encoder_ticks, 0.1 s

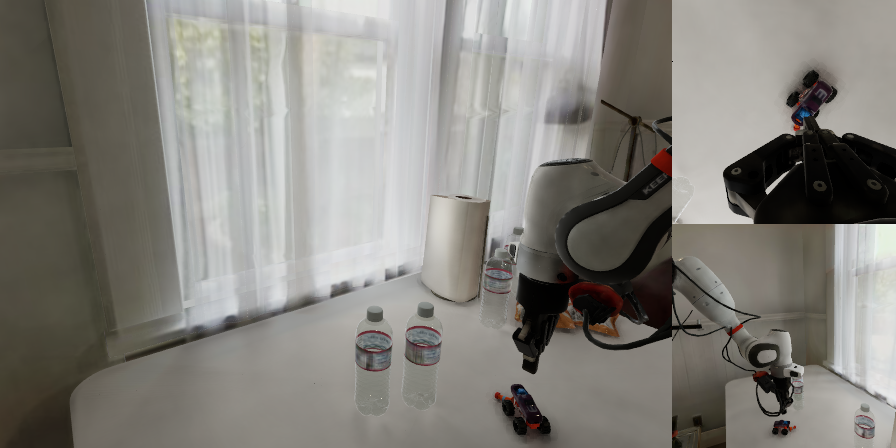R joints -1 0 6 -146 -1 146 0, 454 38 103, 0 0 -100, -10 100 0, 0. Camera 183 643 526, 78 -56 -29, -59 -81 0
2036,2050,2111,391,2033,3712,2047,0

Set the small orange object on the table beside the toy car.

2036,2104,2111,463,2026,3668,2062,40
